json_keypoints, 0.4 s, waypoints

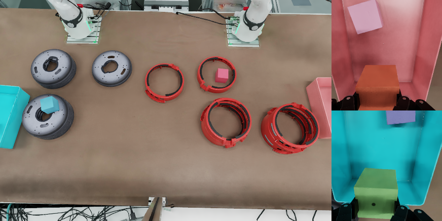R 505 -870 176, -30 2 -95, -7 -100 0, 55. L 479 957 173, -30 -1 -96, 2 -100 1, 55. Camera 881 24 1056, -33 0 -95, -1 100 0
{"right": {"points": [540.5, -872.6, 290.3, 507.5, -832.4, 175.9, 502.3, -907.1, 175.6]}, "left": {"points": [514.8, 958.6, 288.1, 480.1, 919.7, 173.7, 478.5, 994.7, 173.3]}}

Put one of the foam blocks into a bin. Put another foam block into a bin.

{"right": {"points": [542.6, -875.0, 221.8, 509.6, -855.8, 106.7, 507.1, -890.8, 106.9]}, "left": {"points": [515.3, 959.1, 221.6, 481.3, 941.6, 106.6, 480.5, 976.0, 106.7]}}
